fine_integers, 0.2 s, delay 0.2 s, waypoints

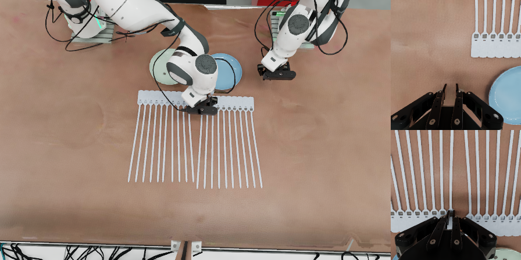R 416 53 20, -2 0 -100, -4 -100 0, 12. L 269 359 41, -1 0 -100, -1 -100 0, 27. Camera 860 20 1022, -31 1 -95, -2 100 1
41639,5301,2024,31375,-575,-287,1160,26917,35871,4098,-31379,150,133,2748

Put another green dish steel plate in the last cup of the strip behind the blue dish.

41827,5504,1779,31442,-400,-250,1129,26936,35832,4064,-31375,137,140,2736
